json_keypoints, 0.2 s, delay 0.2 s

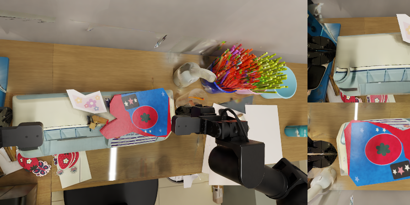R 369 -141 151, 26 9 -96, 97 0 26, 0. L 373 392 145, 32 -4 -95, -95 -1 -32, 0. Camera 316 197 842, 12 -33 -94, -4 -94 32
{"right": {"points": [337.8, -151.9, 266.6, 359.2, -141.4, 148.6, 378.5, -141.4, 153.8]}, "left": {"points": [334.4, 397.0, 258.9, 363.2, 391.7, 142.1, 382.2, 391.8, 148.5]}}

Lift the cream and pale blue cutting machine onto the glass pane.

{"right": {"points": [337.5, -152.2, 262.8, 357.9, -139.7, 144.8, 377.6, -139.3, 150.0]}, "left": {"points": [329.0, 402.6, 253.2, 357.5, 398.0, 136.3, 376.5, 398.2, 142.6]}}
